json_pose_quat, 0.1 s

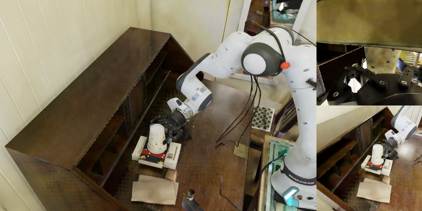R 572 73 105, 35 94 -2, -94 35 0, 88. Camera 315 693 901, 27 -69 -67, -93 -37 0
{"arm": {"position": [0.572, 0.073, 0.105], "rotation": [0.576, -0.405, 0.588, 0.399], "gripper": 0.088}}

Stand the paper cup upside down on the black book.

{"arm": {"position": [0.572, 0.075, 0.107], "rotation": [0.575, -0.405, 0.587, 0.400]}}
